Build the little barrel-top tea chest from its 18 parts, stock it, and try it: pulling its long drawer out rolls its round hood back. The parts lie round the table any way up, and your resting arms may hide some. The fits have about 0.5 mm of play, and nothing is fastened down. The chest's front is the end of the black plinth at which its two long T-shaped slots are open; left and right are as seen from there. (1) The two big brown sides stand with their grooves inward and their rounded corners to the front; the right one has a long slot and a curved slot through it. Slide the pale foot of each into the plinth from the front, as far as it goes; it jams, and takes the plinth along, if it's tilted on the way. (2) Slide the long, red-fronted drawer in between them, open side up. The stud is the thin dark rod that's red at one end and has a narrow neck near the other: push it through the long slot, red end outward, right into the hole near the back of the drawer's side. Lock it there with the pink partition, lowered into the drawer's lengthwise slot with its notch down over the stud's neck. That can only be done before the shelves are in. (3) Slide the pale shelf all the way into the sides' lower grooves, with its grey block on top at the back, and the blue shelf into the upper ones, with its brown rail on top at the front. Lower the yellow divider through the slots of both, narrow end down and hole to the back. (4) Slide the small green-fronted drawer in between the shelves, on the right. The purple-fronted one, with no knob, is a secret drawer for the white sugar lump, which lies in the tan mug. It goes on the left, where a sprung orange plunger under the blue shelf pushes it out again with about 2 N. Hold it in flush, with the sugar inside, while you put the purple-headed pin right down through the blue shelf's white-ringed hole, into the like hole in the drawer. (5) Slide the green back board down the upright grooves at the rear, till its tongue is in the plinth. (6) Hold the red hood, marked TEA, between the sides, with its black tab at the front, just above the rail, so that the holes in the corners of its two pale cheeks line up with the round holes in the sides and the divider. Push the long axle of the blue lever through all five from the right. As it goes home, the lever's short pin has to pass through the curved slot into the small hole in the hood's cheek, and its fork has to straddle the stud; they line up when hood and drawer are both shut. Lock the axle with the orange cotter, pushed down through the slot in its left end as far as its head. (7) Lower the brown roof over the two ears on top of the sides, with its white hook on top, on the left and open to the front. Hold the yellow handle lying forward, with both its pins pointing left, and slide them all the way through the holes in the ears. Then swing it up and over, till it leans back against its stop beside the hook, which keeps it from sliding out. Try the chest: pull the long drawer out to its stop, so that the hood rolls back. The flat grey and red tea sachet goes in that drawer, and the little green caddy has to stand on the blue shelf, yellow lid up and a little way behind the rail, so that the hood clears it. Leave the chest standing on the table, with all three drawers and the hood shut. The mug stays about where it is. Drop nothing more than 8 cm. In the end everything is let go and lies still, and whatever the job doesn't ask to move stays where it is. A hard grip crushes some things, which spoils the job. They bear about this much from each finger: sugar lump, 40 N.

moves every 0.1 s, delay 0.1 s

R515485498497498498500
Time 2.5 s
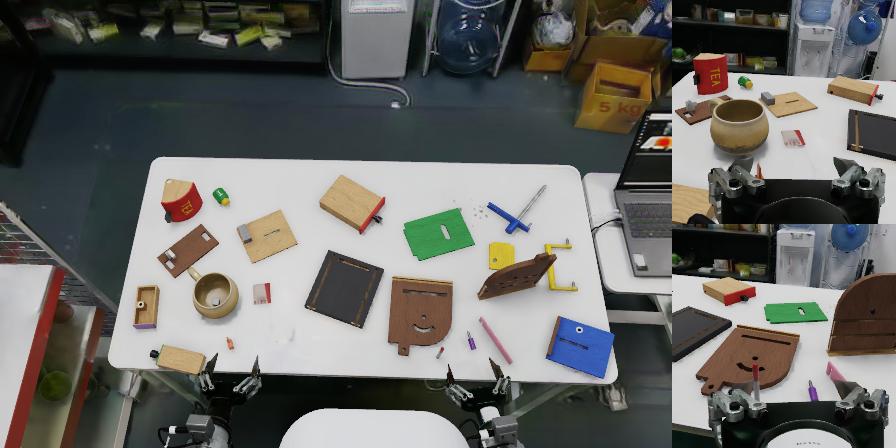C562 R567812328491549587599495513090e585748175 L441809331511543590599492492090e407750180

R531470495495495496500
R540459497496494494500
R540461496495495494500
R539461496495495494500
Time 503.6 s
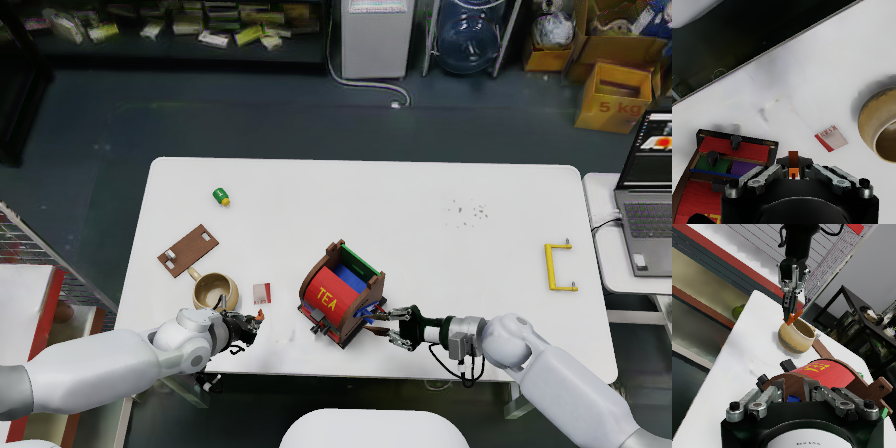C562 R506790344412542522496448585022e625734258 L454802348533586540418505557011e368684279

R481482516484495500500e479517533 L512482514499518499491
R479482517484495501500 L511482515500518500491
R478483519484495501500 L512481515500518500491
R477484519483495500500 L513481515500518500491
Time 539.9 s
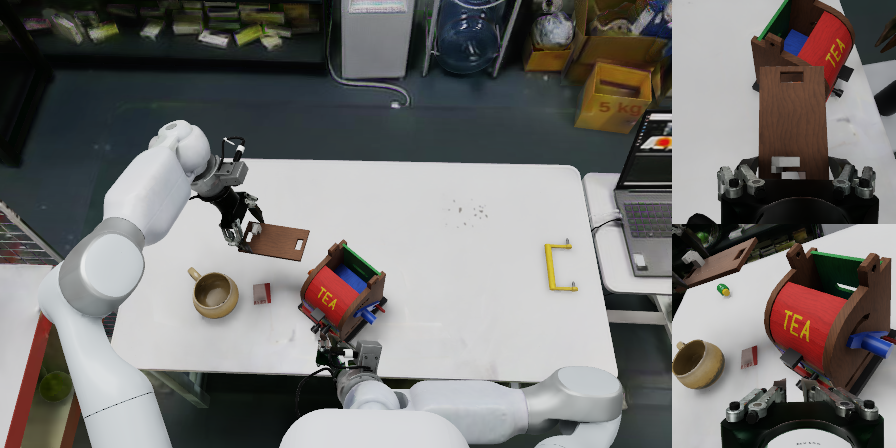C562 R488797338471571564593537501017e600744289 L455783386532593483472492404078e414676318

L526494495501508499490
L526495496501508500490
L531497495502510501490
L541496494503513500490
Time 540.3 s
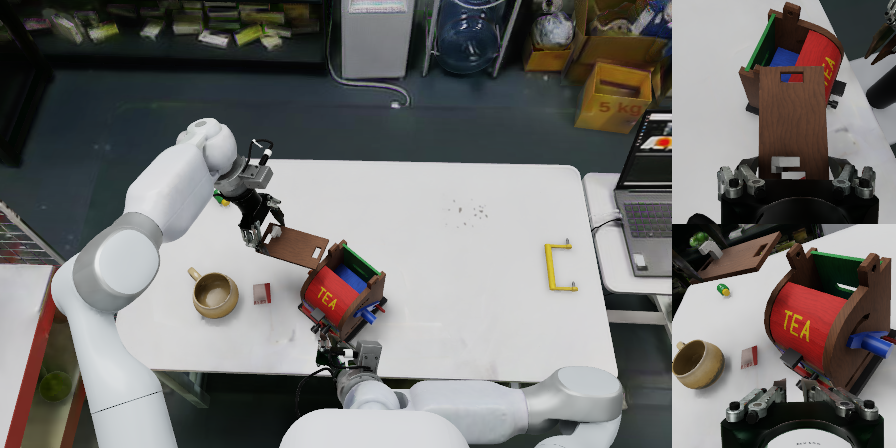C562 R488797338471571564593537501017e600744289 L466782384529594481460494409078e420674319

L527496495502509500490
L526498496502508500490
L532499497503510501490
L539498495503511501490
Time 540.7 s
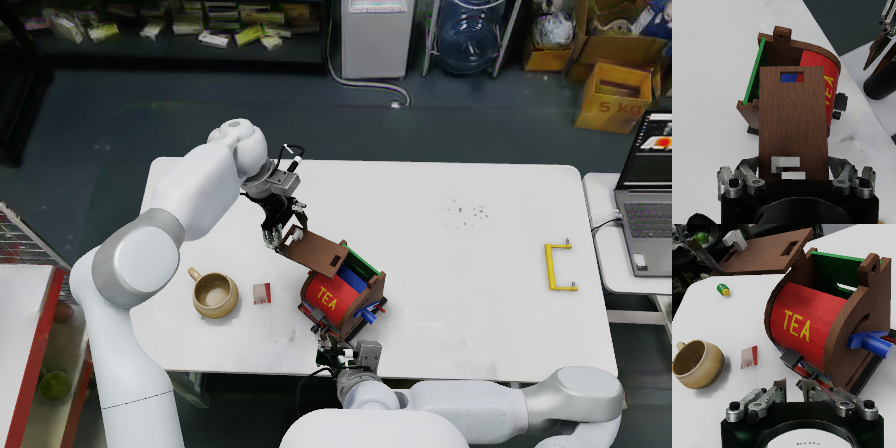C562 R488797338471571564593537501017e600744289 L477782382525595481448497415078e426673321

L529497496502508500490
L522498498502506501490e506505503
L520499499502506501490e505506503
L525499496501505499490
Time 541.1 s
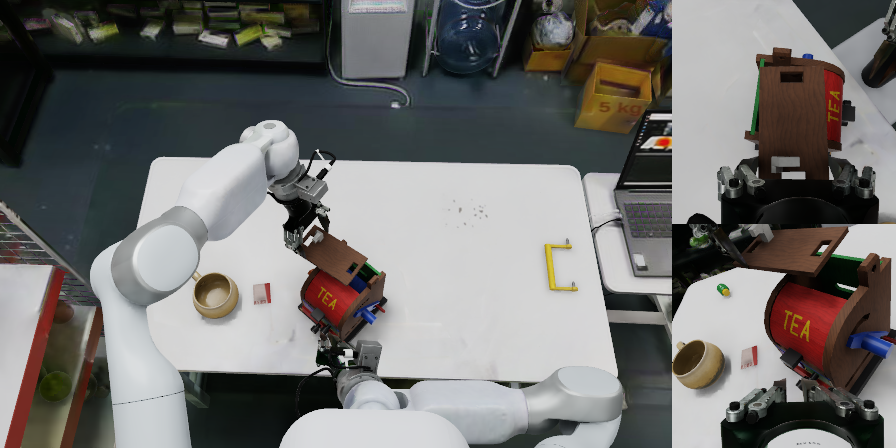C562 R488797338471571564593537501017e600744289 L487782381522596482440499420078e432673322

L518500498501504500490
L514500498501504500490
L512500499501503500490
L510499499501503500490
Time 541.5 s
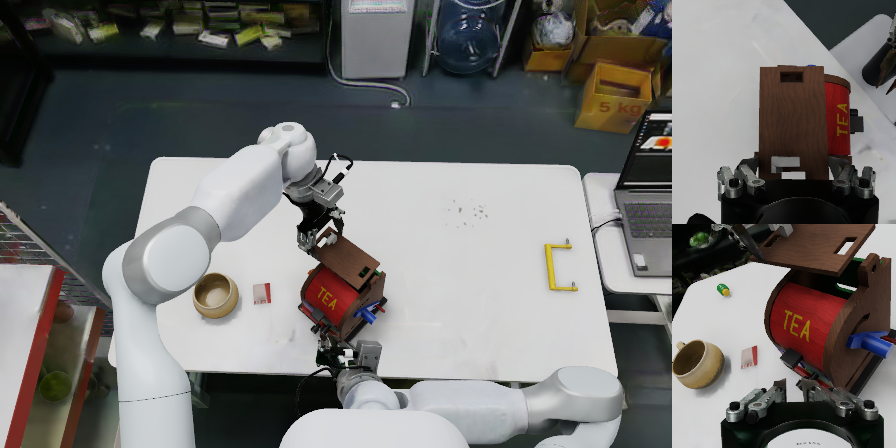C562 R488797338471571564593537501017e600744289 L492782380520596482436499423078e434673322

L510499499e500507502
L510499499501502500490e499508502
L512500498500502499490
L509499498
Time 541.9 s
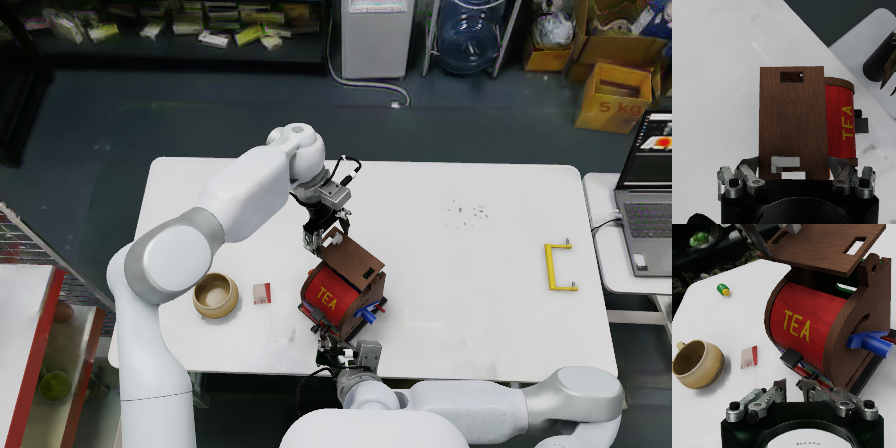C562 R488797338471571564593537501017e600744289 L494782380519597483434500425078e435674323

L505499498
L503499499
L502499499
L502499499
L502499499
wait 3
L502501498499501500490
L504502496
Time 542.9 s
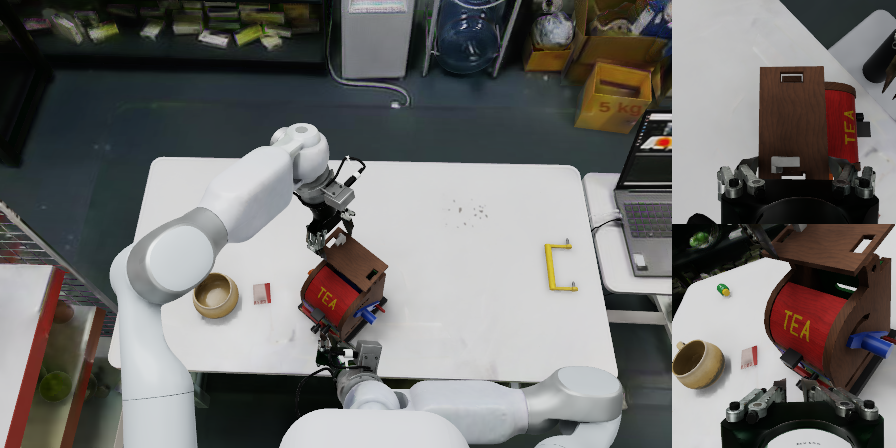C562 R488797338471571564593537501017e600744289 L496782379519597482433500426078e436675323

L504502498
L502501499
hold
hold
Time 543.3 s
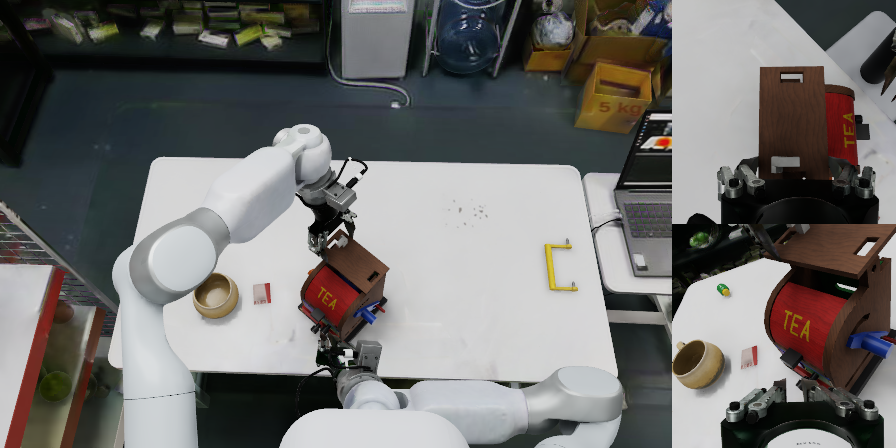C562 R488797338471571564593537501017e600744289 L497782379519597482432499426078e436675323

L501503500
L501505500
L500506500
L499505500
L499505501e495509502
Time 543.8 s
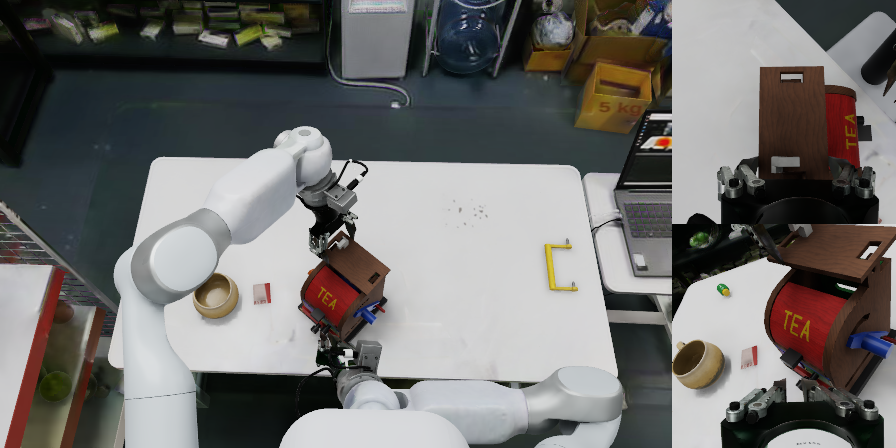C562 R488797338471571564593537501017e600744289 L497784379519596482433500426078e436677323

L499506500e495510502
L502506499
L500505500
L499505501
